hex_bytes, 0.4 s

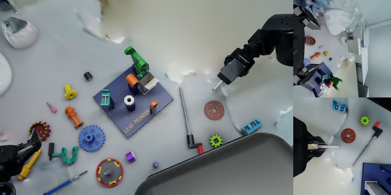R 301 853 304, -13 98 -13, -71 0 70, 18. L -339 623 73, -9 58 81, 99 1 10, 107. Camera 907, 0 97 25, 100 0 0

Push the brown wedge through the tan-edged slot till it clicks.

8E4A307E47E97EE824FFF800800800800800800000
